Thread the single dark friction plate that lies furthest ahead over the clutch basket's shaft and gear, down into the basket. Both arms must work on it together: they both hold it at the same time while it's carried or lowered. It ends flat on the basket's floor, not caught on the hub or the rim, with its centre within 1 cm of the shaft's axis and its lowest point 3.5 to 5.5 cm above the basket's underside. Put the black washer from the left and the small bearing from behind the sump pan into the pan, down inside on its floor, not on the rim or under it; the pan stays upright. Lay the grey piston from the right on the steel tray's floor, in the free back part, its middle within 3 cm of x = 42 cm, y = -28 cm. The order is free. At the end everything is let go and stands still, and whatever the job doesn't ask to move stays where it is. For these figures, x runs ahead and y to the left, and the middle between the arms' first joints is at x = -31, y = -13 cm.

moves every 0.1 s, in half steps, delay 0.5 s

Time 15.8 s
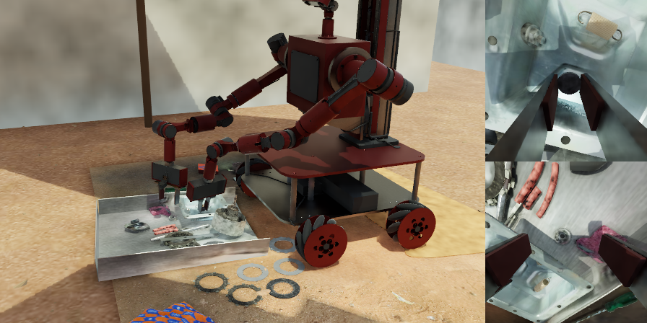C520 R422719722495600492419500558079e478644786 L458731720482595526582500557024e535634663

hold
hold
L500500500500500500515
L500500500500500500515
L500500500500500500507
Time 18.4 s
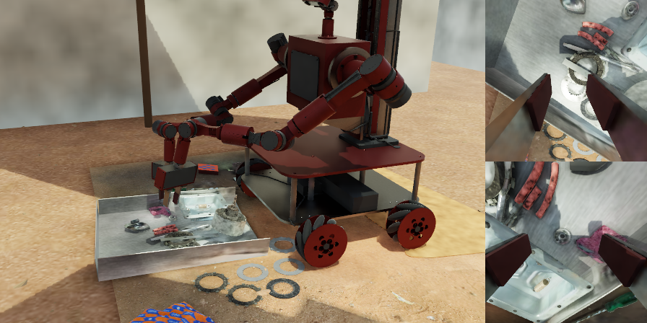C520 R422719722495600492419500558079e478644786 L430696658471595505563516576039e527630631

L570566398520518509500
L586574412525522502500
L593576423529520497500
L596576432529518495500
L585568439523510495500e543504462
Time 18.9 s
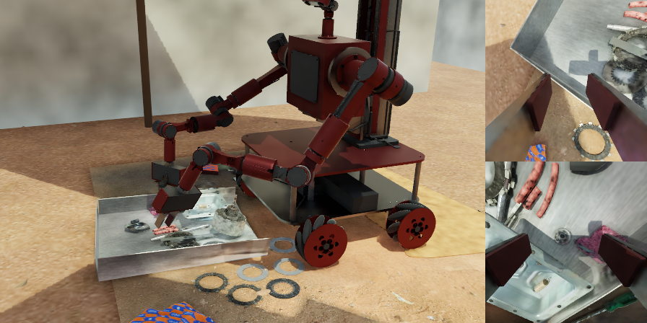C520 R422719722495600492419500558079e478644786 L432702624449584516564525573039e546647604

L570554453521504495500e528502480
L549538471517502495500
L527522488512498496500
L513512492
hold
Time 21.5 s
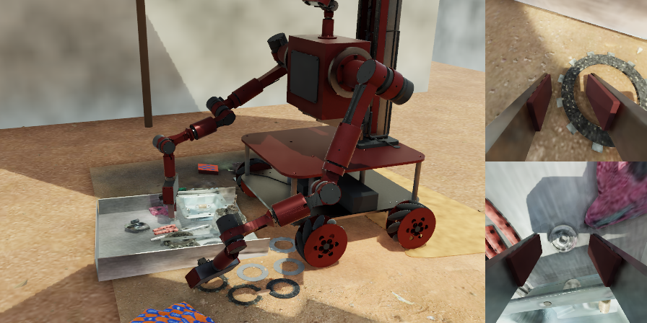C520 R425736723501600500502500600054e480639773 L462738600457574551577500564038e561650586

hold
R500510500 L500506500
R503518499 L500510500
R503516497 L500508500500500500492
R501514496 L500506500500500500492
R501508498500500500460 L500504500500500500467
R500500500500500500460 L500500500500500500468
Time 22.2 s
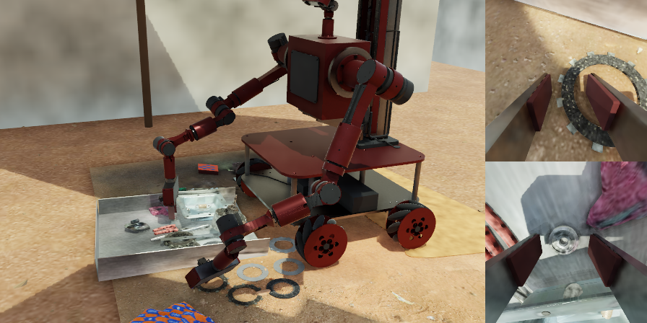C520 R425737723501600500502500600054e480638772 L461738600457574551577500564038e560650586

R500500500500500500468 L500500500500500500483
R500500500500500500468 L500500500500500500483
R500500500500500500468 L500500500500500500483
hold
hold
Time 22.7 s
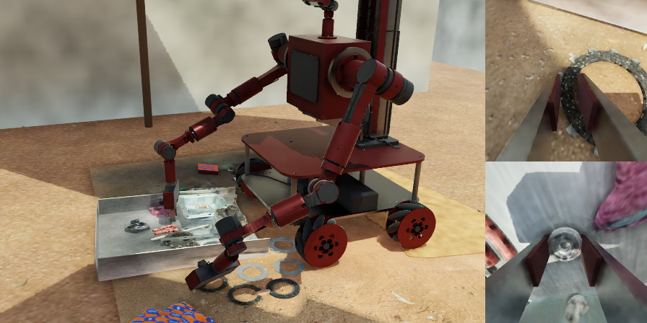C520 R426740722501600500502500600033e480636769 L462739600457574551577500564018e559650587

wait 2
R498478499 L500488500
R498458499 L500476500
R494426500 L501464498499496502490
R492400499 L499454497500492506490
R508398501496482505490 L499436497499486510490
R527410507493464508490 L497418497500480513490
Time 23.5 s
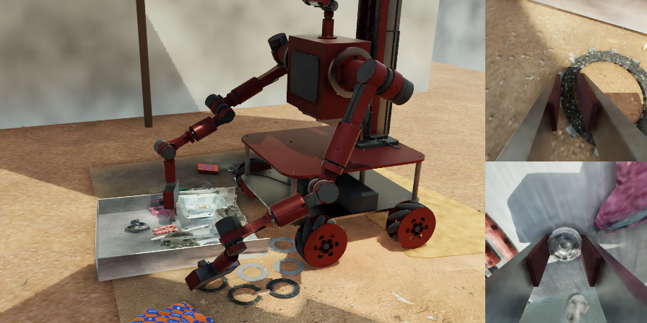C520 R426738721501600500501500600033e480637771 L461738601457574551576500565018e561651586

R548448513490446511490 L494408498499480515490
R567488521488432515490 L498412495500478513490
R571498521488430517490 L495406507501482515490
R574502520488430515490e555558579 L495408520499488515490
R573504522488428515490 L501422540498498512490
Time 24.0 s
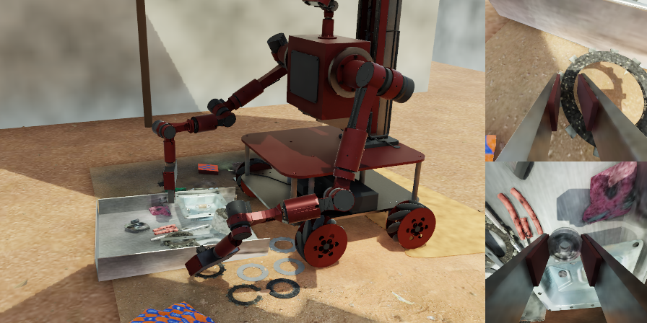C520 R427714722498600497488502599033e483646782 L459721601446571546569505572018e573656584

R573504522488430517490 L502426560498508512490
R567514521488434515490 L504444578499518508490
R565524521489436513490 L505462587499526504490
R544554513493458508490 L507474594497532501490
R522584510497480503490 L508482596497534501490
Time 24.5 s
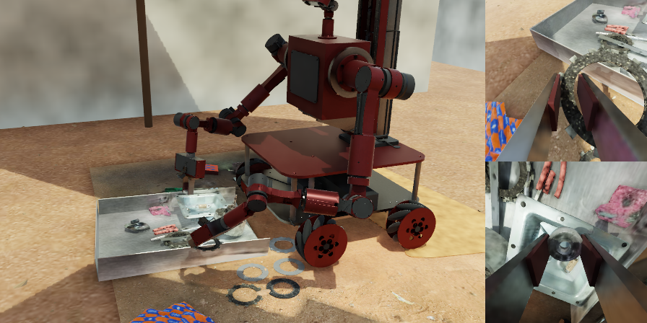C520 R446711727490598481427506568033e495661802 L458697604432563537557514581018e584661585

R511576506499492502490 L510488597497536501490
R506560502 L510490597496538499490
R502542501 L508488596496536499490
R499528502 L508488596497536501490
R500514500500500500514 L508490596497538501490
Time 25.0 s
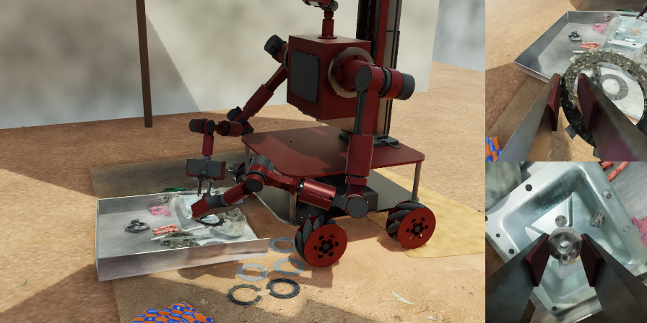C520 R459723730492595469403500526033e503667820 L460687628441561552575518564018e580660586

R500504500500500500511 L508488596498538499490
L508488598498536499490
L508488598496536501490
R500476500 L510490593496536501490
R498452499 L507488587498534499490
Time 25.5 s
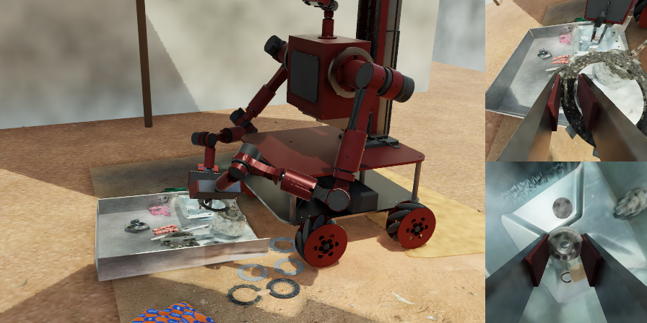C520 R459733731492595469403500526039e506669821 L463685654463563568592519533018e566655589

R496418492490498499500 L506490568498526499490
R496390486480496497500 L504494550498518499490
R494394468453494494500e517502531 L504494542500514500490
R489408452431492492500e544512543 L503496533500512500490
R492416451425496484493 L500498517500506500490
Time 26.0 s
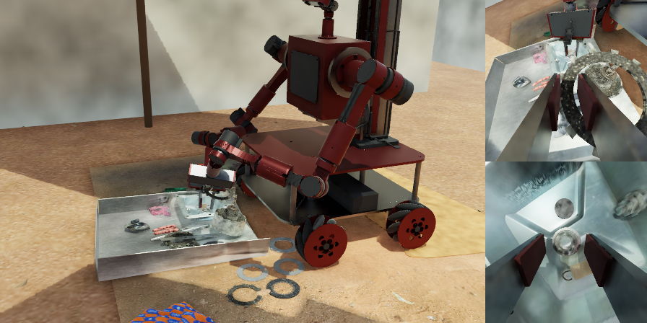C520 R460728731492595469403500525045e507669822 L466683680488565575598519499018e549649598

R497418448426496474493 L501498504
R507428451443504452500
R513438458460508433500
R522454468480506425500
R526468475494504421500
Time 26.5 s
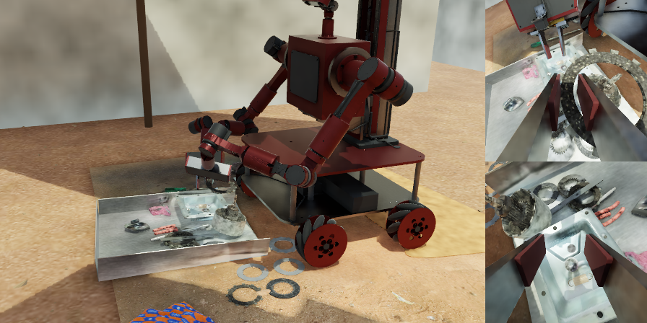C520 R459701720502569428403517514040e509669826 L467681690497566575597519487018e541644606

R524474479501502424500
R523480483507502426500
R520484486506502441500
R517486489504502453500
R511490493503500467500
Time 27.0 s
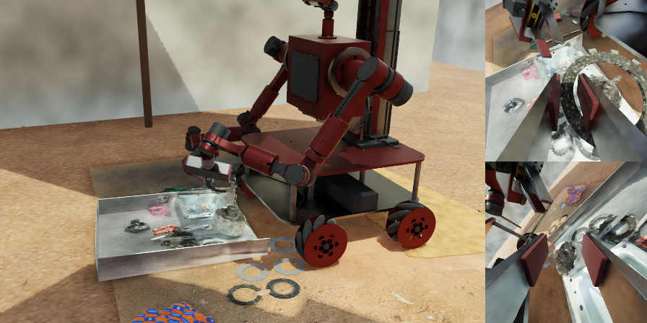C520 R463686711526533409432573508039e510670819 L467681690497566575597519487018e541644606

R506496496500500481500
R501498496501500492500
hold
hold
hold
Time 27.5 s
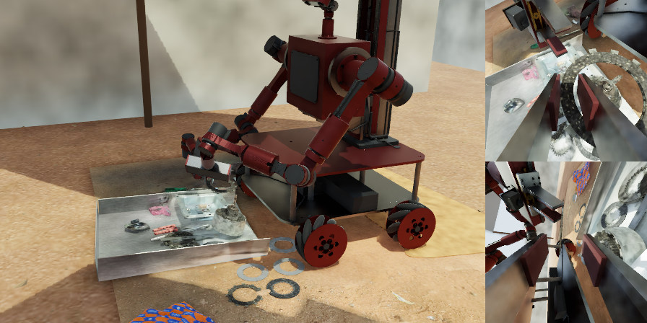C520 R468682707539520410478597513039e508669812 L467681690497566575597519487018e541644606

hold
R508502484498502499489
R516504467498502499489
R518506460500500500493
R519508458500500500495
R516508467
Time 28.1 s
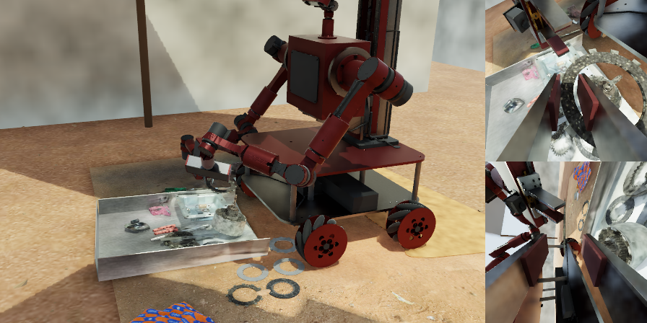C520 R468682707539519410482598513039e508669809 L467681690497566575597519487018e541644606

R511504476
R505502487500500500475
R501500496500500500475
hold
hold
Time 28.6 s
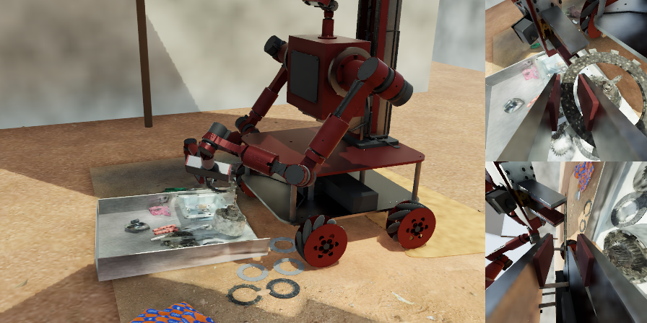C520 R472683698539518410483598512025e510669805 L467681690497566575597519487018e541644606

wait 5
R514508509499500504498 L514506507499500504490
R530514517498498506498 L530514517
R541520523500498506498 L541522521498498506490
R544522526500498506498 L546522525499496508490
R545524529500498506498 L548524527500498506490
R545526529500498506498 L546526525498498506490
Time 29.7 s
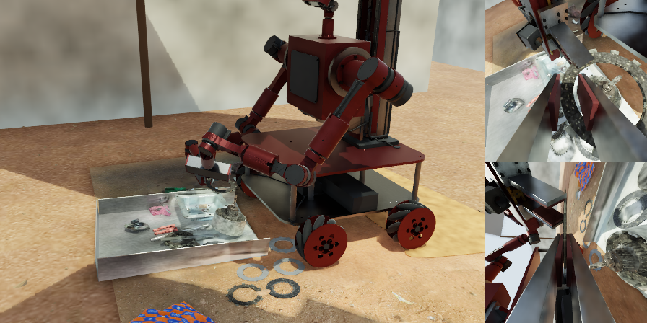C520 R474684696539518410482598511003e512670805 L468682690497566575597520486018e543646606

R533532520497498508498 L534532518497498508490
R521540514497498508498 L523540512497498508490
R506542506498498506498 L509542505498498506490e529526521
R494540500499500504498 L496542501499500504490e520520522
R490540499499500504498 L492540499499500504490
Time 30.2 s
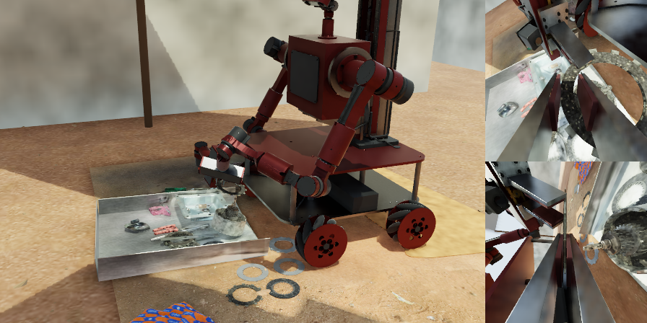C520 R486690703539520410475596511003e521673811 L479687697491567574596526488018e553655606

R490538499498500506498 L492538499498500506490
R492532497 L492532497
R494526498499500504498 L494524498499500504490
R496512499 L496512499
hold
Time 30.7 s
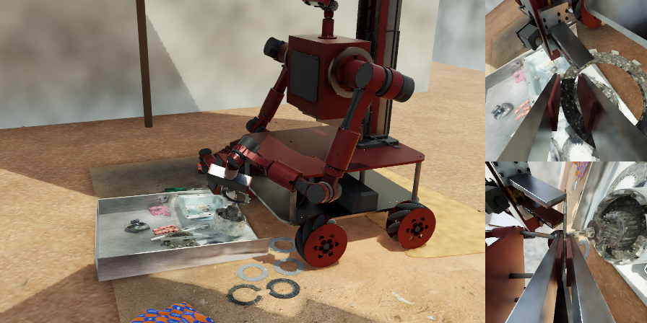C520 R487701705539520410470595508003e523674812 L481698699486567573594531489018e560660609

hold
hold
R500500500500500500520
R500500500501500498520
R500500500500500500506
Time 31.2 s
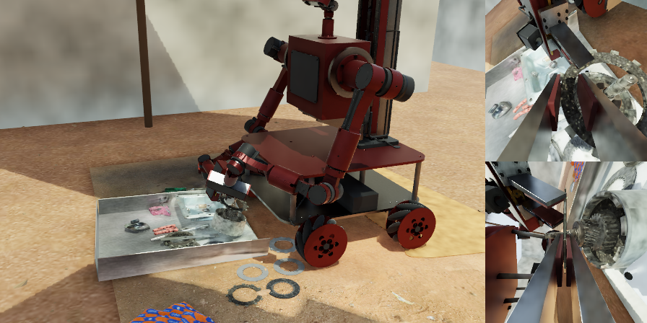C520 R486706704539521410467594507003e522673810 L480703698485568572593534488018e561661610

hold
hold
hold
R492496516
R486492533
R477488547
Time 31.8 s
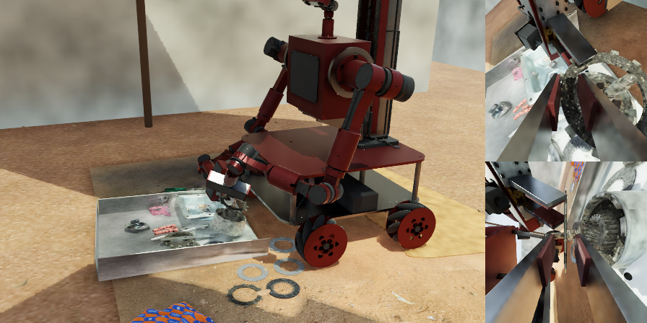C520 R485706704538521410467594507022e522673811 L480703698485568572593534488018e561661610

R474486555
R458464557 L496512499494498498490
R444442557 L494524500489496496490
R445442548 L492528499485496495490
R453450543 L490530499483494494490e488500534
R468466529 L490524499485494495490e494504536
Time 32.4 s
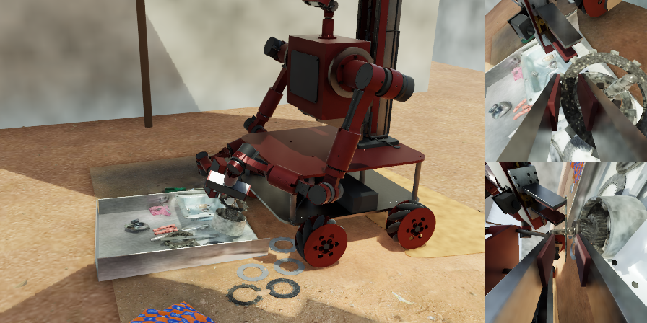C520 R481704713538521410467594507022e519673816 L480703698485568572593534488018e560661611

R481480517 L496518501491496497490
R491492507 L498510499
R497498501
hold
hold
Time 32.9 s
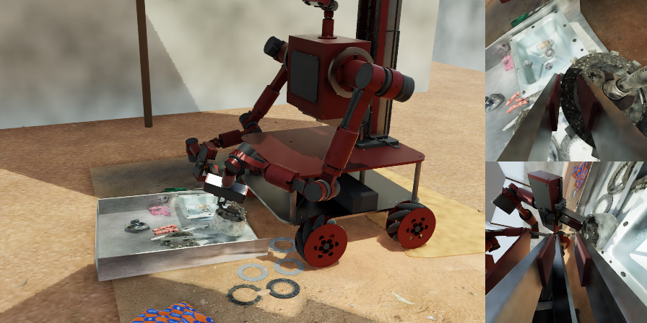C520 R468691726538521410467594508022e512670823 L477710697485577561595528488018e558661615

L499506502
L499512502
L501512503498500499490
Re498500499 L501508503e496498499
L499506502
L500506500
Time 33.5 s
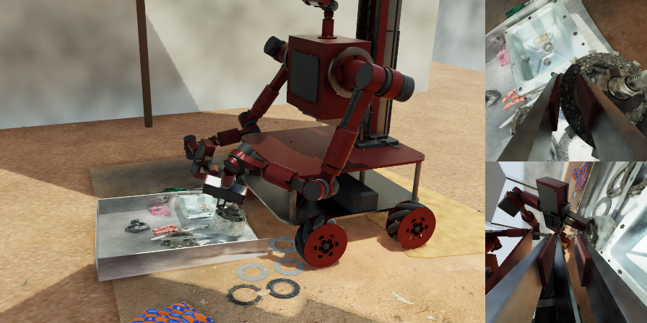C520 R468690726538521410467594507022e511670823 L477712697485579560596527489018e558661617

hold
hold
hold
L499498497
L498498495
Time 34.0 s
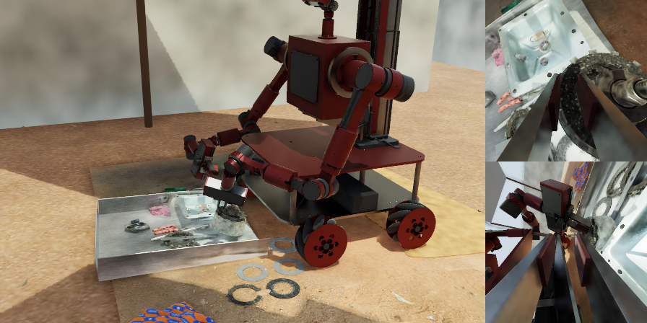C520 R468690726538521410467594507022e511670823 L477714698485579559596526489018e558661617

L498500495497500501490
Le504504512
Le505504510
hold
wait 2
L500500500500500500514
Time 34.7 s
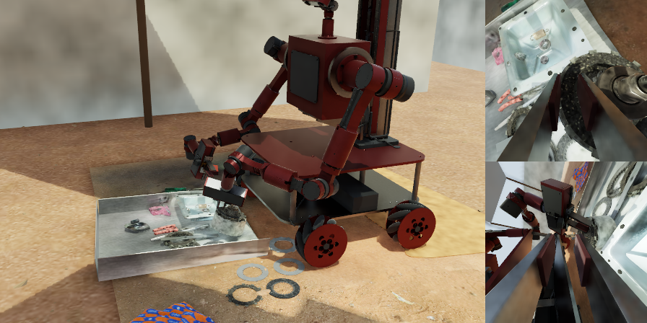C520 R468690726538521410467594507022e511670823 L477715697484580558596527489018e558661617

hold
L500500500500500500495
L500500500500500500489
hold
hold
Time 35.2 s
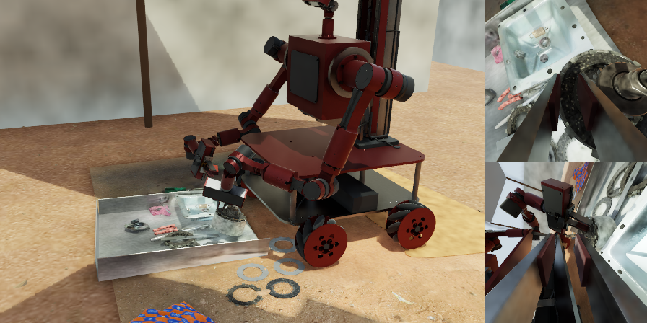C520 R468690726538521410467594507022e511670823 L477715697485580558596527489026e558661618

hold
hold
L500480494
L498460487
L500440464
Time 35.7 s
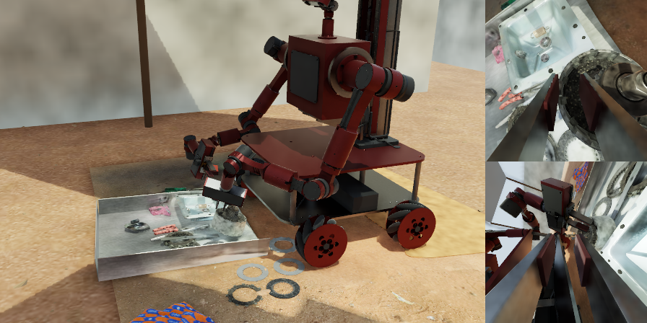C520 R468690726538521410467594507022e511670823 L476715697484580558596527489022e558661617

L504426442
L503428437500500500507
L505438438500500500507e499488460
L503458456e500494475
L500476475
L500488487
L499496496
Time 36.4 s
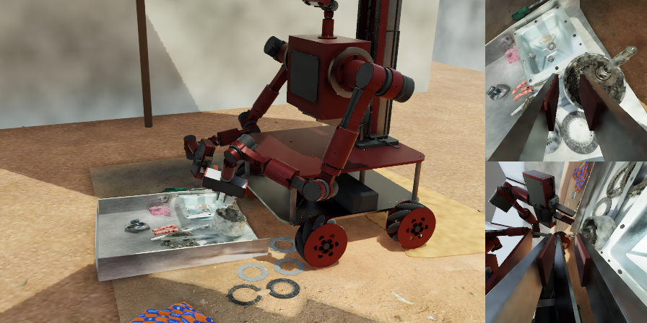C520 R468690726538521410467594507022e511670823 L478699687485580558596527488027e557659611

hold
hold
hold
hold
hold
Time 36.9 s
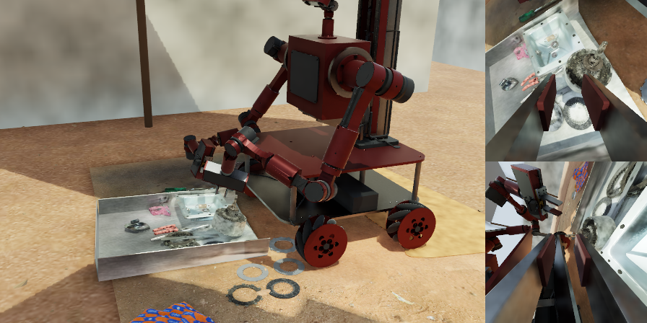C520 R468690726538521410467594507022e511670823 L478692680485580558596527488028e557657605

hold
hold
hold
hold
hold
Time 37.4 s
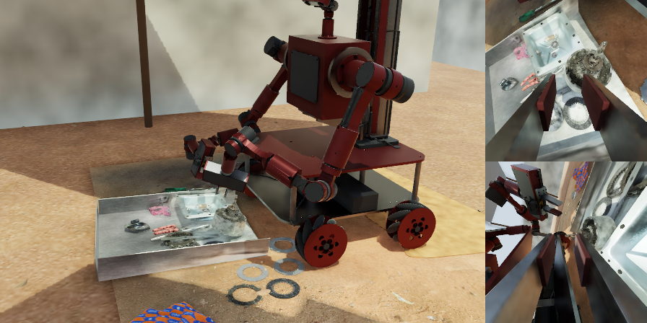C520 R468690726538521410467594507022e511670823 L478692680485580558596527488028e557657605

hold
hold
hold
hold
hold
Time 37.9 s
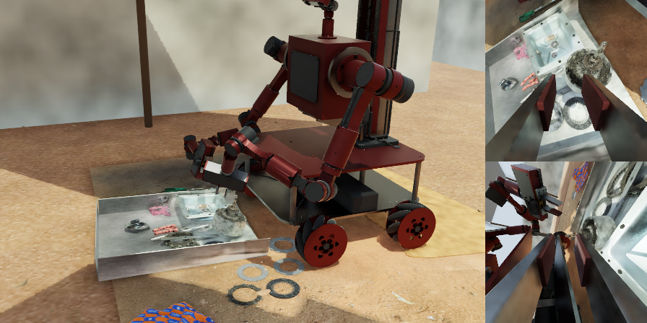C520 R468690726538521410467594507022e511670823 L478692680485580558596527488028e557657605

done
